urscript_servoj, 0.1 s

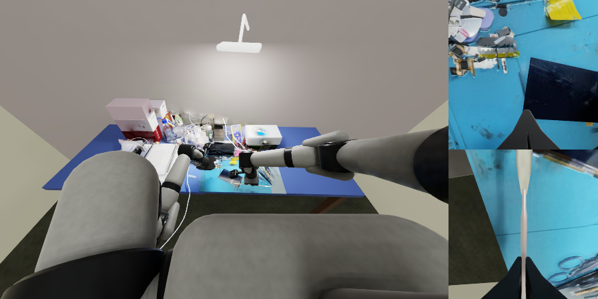R joints -48 11 -86 -70 10 65 -37, 436 -89 49, -4 -23 -97, 99 -17 0, 3. L joints -2 17 -8 -100 21 70 -19, 528 121 80, 32 -46 -83, -30 -88 37, 0. Torso joints 720. Base. Camera 62 61 698, 70 0 -72, 0 -100 0
servoj([-0.8406, 0.1881, -1.5002, -1.2261, 0.1714, 1.1407, -0.6474]) # right
rq_move(247) # right
servoj([-0.0401, 0.3035, -0.1413, -1.7455, 0.3648, 1.2139, -0.3391]) # left
rq_move(255) # left
set_torso([0.720])
set_base([0.000, 0.000, 0.0000])

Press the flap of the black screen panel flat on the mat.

servoj([-0.8354, 0.1682, -1.4960, -1.2130, 0.1714, 1.1547, -0.6425]) # right
rq_move(255) # right
servoj([-0.0347, 0.3429, -0.1152, -1.7979, 0.3980, 1.2579, -0.3652]) # left
set_base([0.000, 0.000, -0.0010])
